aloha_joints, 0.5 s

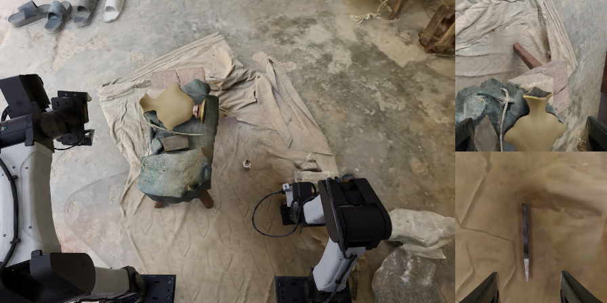R joints 4 116 26 14 -1 -6, 251 -231 61, 24 4 -97, 17 -98 0, 45. L joints 19 93 97 -54 12 -72, 416 360 456, 65 1 -76, 76 -6 65, 82. Camera 56 -10 1031, 41 1 -91, 1 -100 0
[0.334, 1.629, 1.686, -0.939, 0.203, -1.256, 0.83, 0.062, 2.022, 0.446, 0.248, -0.025, -0.112, 0.46]

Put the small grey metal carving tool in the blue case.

[0.334, 1.629, 1.686, -0.939, 0.203, -1.256, 0.84, 0.098, 2.247, 0.529, 0.425, 0.009, -0.096, 0.45]
